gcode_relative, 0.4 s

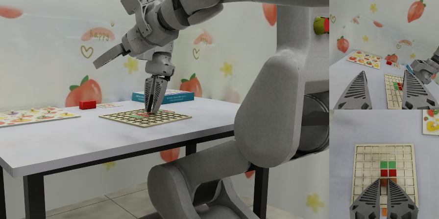R 501 34 27, -3 22 -97, 99 15 0, 20. L 369 240 207, 94 -4 -34, 8 -94 34, 119. Camera -440 707 230, 78 -60 -18, -61 -79 1

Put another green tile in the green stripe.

T1 G91 G1 X0.0 Y-0.3 Z0.0 A0.0 B0.0 C0.0 S35.0
